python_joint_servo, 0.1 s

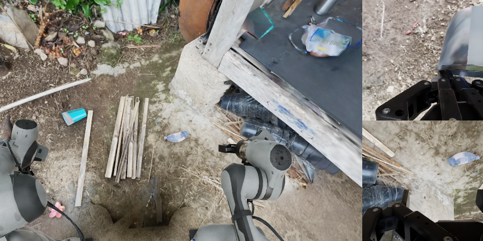R joints -4 -63 -7 -162 -2 125 -6, 344 -366 377, 45 1 -89, 1 100 2, 88. L joints -32 4 55 -147 32 134 45, 334 538 96, -32 34 -88, 73 68 0, 3. Camera 5 11 1241, 47 -17 -87, -8 -98 15
right.servo_j([-0.075, -1.097, -0.121, -2.823, -0.037, 2.186, -0.111])
right.gripper.move(0.088)
left.servo_j([-0.567, 0.077, 0.963, -2.559, 0.558, 2.334, 0.793])
left.gripper.move(0.003)

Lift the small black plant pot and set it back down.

left.servo_j([-0.575, 0.377, 0.880, -2.436, 0.464, 2.238, 0.749])
left.gripper.move(0.000)
